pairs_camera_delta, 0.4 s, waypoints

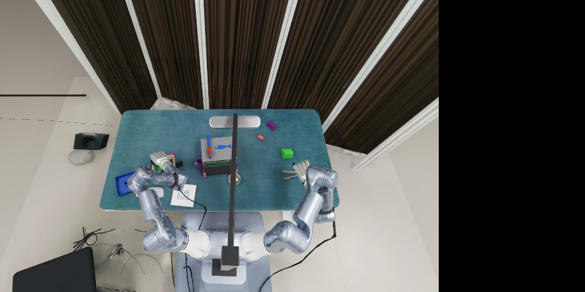R 433 152 1259, -3 41 91, -33 -86 37, 98, tips -29 71 129, -37 156 134, -34 78 77, -48 82 65, -65 81 58. L -331 113 1385, -1 51 86, -52 -74 43, 12, tips -6 103 109, 12 111 143, 13 81 72, 32 79 72, 49 80 66. Camera 1347, 0 -48 -88

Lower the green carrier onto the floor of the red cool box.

R: rotation rx=+0.0 ry=+0.0 rz=-0.1 grip=+6 thumb thumb_x=+0 thumb_y=+1 thumb_z=+0 index index_x=+0 index_y=-1 index_z=+0 | L: position x=+1 y=+12 z=+17 rotation rx=-0.2 ry=+0.1 rz=-0.1 grip=-12 thumb thumb_x=+0 thumb_y=+0 thumb_z=+1 index index_x=+0 index_y=+0 index_z=+0 little little_x=+0 little_y=+0 little_z=+0
